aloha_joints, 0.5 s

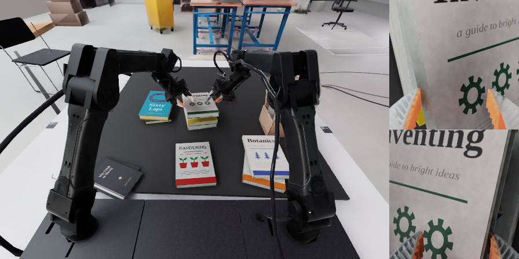R joints 16 137 120 -56 -34 1, 500 -90 109, 14 59 -80, 30 -79 -53, 42. L joints -19 130 111 -44 25 -34, 481 24 113, 21 -54 -82, 7 -83 56, 44. Camera -132 -9 539, 72 0 -70, 0 -100 0
[-0.339, 2.276, 1.936, -0.763, 0.442, -0.601, 0.49, 0.272, 2.392, 2.090, -0.981, -0.586, 0.010, 0.47]

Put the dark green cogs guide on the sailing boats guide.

[-0.344, 2.331, 2.003, -0.713, 0.462, -0.608, 0.47, 0.283, 2.486, 2.193, -1.073, -0.710, -0.036, 0.47]
